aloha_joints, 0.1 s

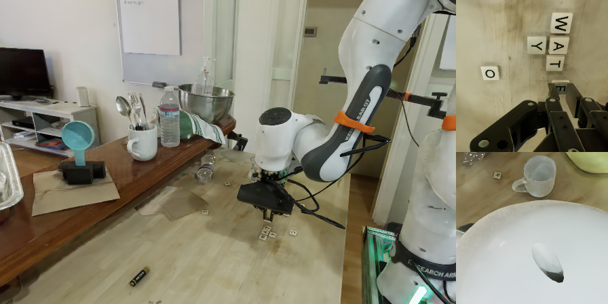R joints 0 -3 -7 -160 -44 155 123, 367 -67 32, 2 -30 -95, 100 1 2, 17. Camera 223 634 518, 35 -86 -38, -92 -39 5
[0.000, -0.061, -0.123, -2.801, -0.773, 2.698, 2.139, 0.19]

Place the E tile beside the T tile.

[0.006, -0.039, -0.114, -2.789, -0.770, 2.670, 2.155, 0.00]
